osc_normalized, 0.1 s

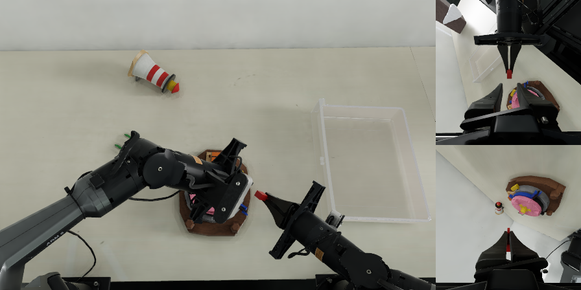R 182 -119 189, 69 59 -42, -72 50 -48, 4. L 192 -57 237, 5 -66 -75, -72 50 -49, 26. Camera 9 -10 834, 42 -1 -91, -1 -100 0

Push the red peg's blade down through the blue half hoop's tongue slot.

[0.000, 0.000, 0.000, 0.000, 0.000, 0.000, 1.00, 0.000, 0.000, 0.000, 0.000, 0.000, 0.000, 0.45]
